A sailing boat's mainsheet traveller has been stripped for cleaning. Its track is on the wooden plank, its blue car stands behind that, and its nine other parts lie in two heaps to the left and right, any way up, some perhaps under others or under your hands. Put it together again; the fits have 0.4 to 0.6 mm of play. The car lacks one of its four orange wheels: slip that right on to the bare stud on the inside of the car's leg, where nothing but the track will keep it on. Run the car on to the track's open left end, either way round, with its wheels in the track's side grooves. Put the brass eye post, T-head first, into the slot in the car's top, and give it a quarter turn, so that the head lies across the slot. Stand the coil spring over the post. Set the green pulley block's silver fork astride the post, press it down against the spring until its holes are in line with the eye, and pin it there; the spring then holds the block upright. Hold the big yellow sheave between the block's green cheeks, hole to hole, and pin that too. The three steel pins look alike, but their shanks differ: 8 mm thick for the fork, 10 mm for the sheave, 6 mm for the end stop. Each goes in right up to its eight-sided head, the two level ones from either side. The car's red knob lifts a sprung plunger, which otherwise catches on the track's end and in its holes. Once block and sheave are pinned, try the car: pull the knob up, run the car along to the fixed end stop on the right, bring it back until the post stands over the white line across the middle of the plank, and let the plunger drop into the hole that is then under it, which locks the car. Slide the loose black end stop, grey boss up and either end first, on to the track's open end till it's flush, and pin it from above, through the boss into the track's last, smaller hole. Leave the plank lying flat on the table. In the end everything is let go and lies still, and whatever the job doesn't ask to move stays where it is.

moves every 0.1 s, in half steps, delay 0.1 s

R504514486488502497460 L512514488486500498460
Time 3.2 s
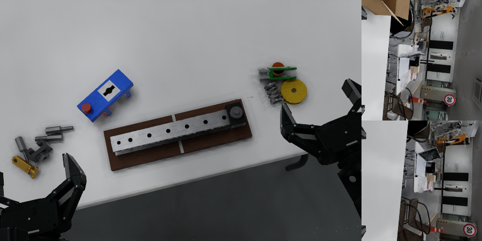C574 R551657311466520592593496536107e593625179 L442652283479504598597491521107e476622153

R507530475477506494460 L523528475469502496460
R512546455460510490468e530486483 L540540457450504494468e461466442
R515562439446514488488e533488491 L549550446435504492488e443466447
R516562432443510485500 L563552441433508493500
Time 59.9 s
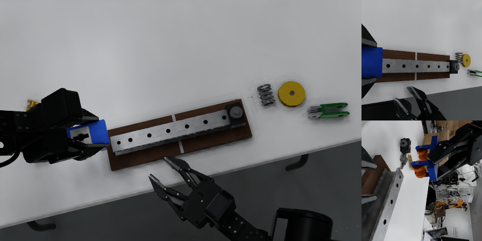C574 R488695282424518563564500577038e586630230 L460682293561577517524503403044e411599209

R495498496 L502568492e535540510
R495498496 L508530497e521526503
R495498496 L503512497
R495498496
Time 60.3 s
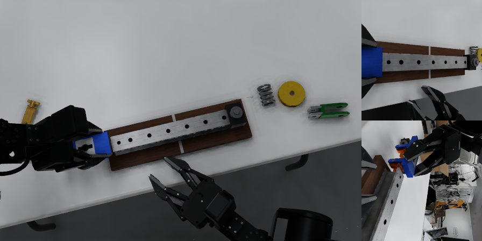C574 R488695282424517562563500577038e586630230 L461690292561578516523501403044e415604211

R496498498
hold
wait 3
L501502498498498499490
L503502499496498498490
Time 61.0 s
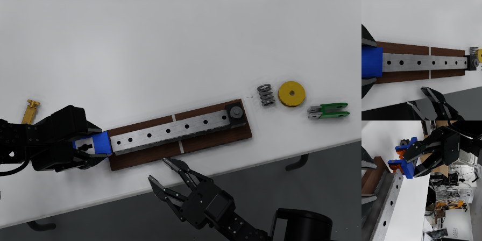C574 R488695281424517562563501578038e586630230 L460690292561578516524501403044e416604211

hold
hold
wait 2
L499498502501498498490
L500498504
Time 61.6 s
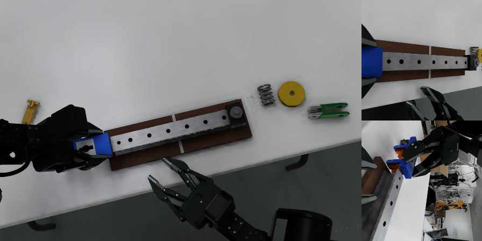C574 R488695281424517562563501578038e586630230 L461690292562577515524500403044e416605211

L505500504
L512500503
L514498504
L516498503
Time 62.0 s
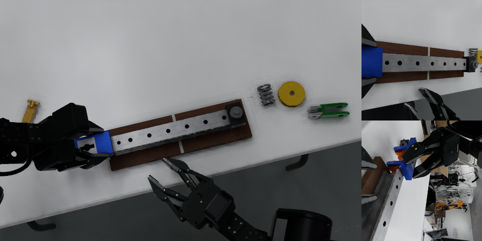C574 R488695281424517562563501578038e586630230 L462690293562577516525499403044e416605211

L516500503
L515498505
L515498505
L517498506
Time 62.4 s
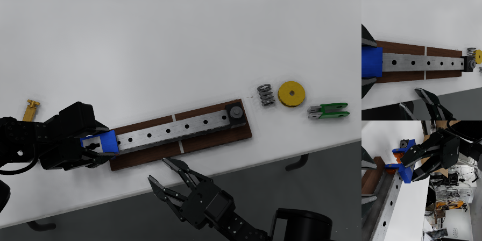C574 R488695281424517562563501578038e586630230 L464691293562577515525499403044e417605212

L517498506
L515498505
L515498505
L515498505
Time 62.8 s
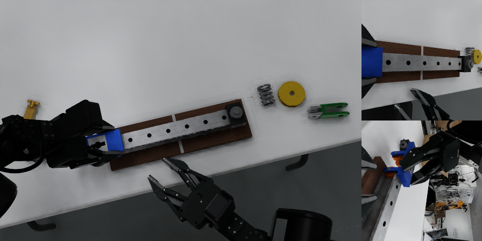C574 R488695281424517562563501578038e586630230 L467690294562577516525499403044e418606213

L515498505
L515498505
L515498505
L515498505
